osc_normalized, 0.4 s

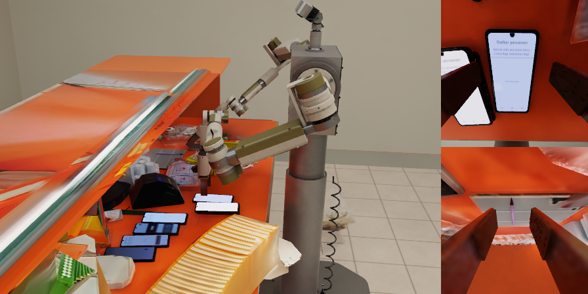R 547 -464 79, 66 0 -75, -1 100 0, 39. L 395 -10 52, 0 0 -100, 1 -100 0, 84. Camera 98 1766 884, 12 -93 -34, -99 -13 0

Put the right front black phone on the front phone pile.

[0.000, 0.000, 0.000, 0.000, 0.000, 0.000, 0.07, 0.176, 0.036, -0.036, -0.002, 0.006, -0.011, -1.00]
